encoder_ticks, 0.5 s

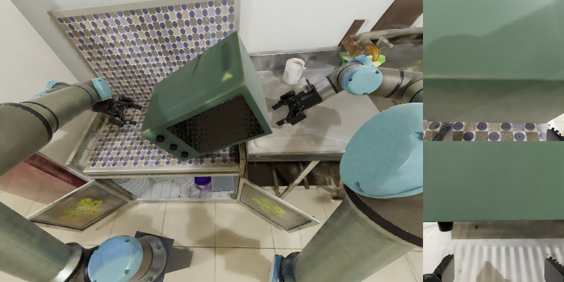R joints 77 -66 87 -85 -47 57, 593 -120 198, -17 74 -65, 98 19 -3, 88. L joints 117 -70 95 -91 -144 -59, 509 473 220, 15 -83 -53, -99 -17 -1, 88. Camera 71 1 752, 54 19 -82, 19 -98 -9
2922,1299,3042,1086,1508,2691,88,3377,1255,3126,1008,408,1372,88

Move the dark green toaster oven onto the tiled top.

2920,1316,3031,1108,1514,2666,88,3403,1234,3110,1032,425,1355,88
